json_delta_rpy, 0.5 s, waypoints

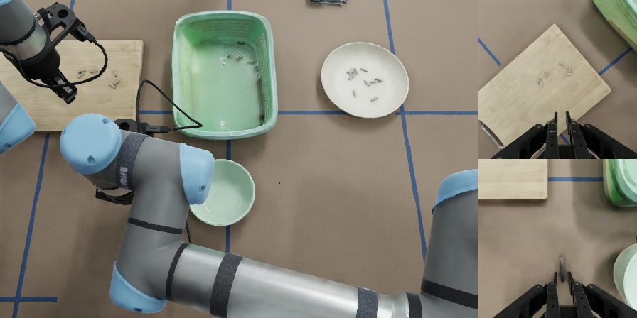R 385 165 28, 0 1 -100, 0 -100 -1, 24. L 604 333 72, 0 1 -100, -65 -76 0, 20. Camera 189 -18 796, 35 -1 -94, -1 -100 1

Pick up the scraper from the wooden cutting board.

{"right": {"position": {"x": 0.3, "y": 0.6, "z": -17.0}}, "left": {"position": {"x": 0.0, "y": 0.0, "z": 0.1}}}
